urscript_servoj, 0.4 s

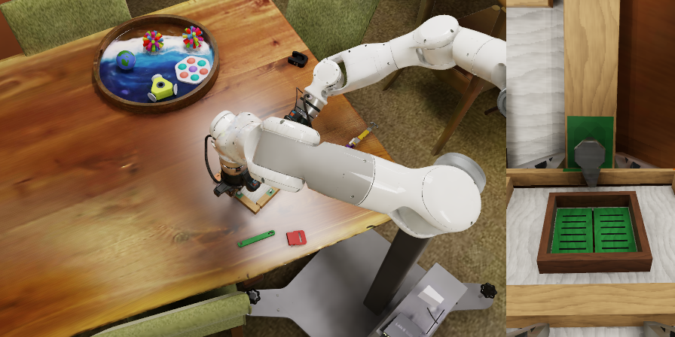R joints -23 -70 -16 -56 58 -10 42, 454 129 18, -2 85 -53, 100 3 0, 43. L joints -23 -56 67 -83 24 -38 -21, 451 285 18, 0 1 -100, -4 100 1, 20. Camera -33 693 1204, 36 -36 -86, -71 -70 0
servoj([-0.3984, -1.2142, -0.2827, -0.9854, 1.0166, -0.1694, 0.7314]) # right
rq_move(120) # right
servoj([-0.3978, -0.9848, 1.1686, -1.4475, 0.4171, -0.6612, -0.3600]) # left
rq_move(192) # left

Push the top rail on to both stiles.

rq_move(118) # right
servoj([-0.3972, -0.9931, 1.1637, -1.4526, 0.4038, -0.6549, -0.3686]) # left
rq_move(255) # left
